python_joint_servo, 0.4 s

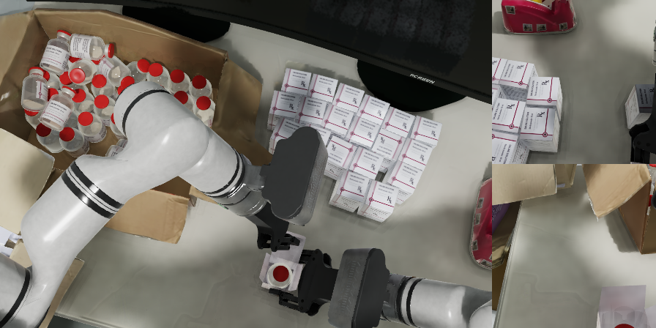R joints -5 108 -117 -100 -119 -55 120, 246 -37 45, 24 68 -70, 94 -34 0, 43. L joints -61 -111 106 67 111 87 -119, 301 -47 125, -16 -44 -88, -94 33 1, 22. Camera 164 24 882, 30 -1 -96, -5 -100 0
right.servo_j([-0.094, 1.891, -2.044, -1.746, -2.072, -0.954, 2.086])
right.gripper.move(0.043)
left.servo_j([-1.067, -1.935, 1.854, 1.162, 1.932, 1.519, -2.071])
left.gripper.move(0.022)

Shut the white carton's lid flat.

right.gripper.move(0.039)
left.servo_j([-1.074, -1.971, 1.874, 1.060, 1.944, 1.455, -1.993])
left.gripper.move(0.010)
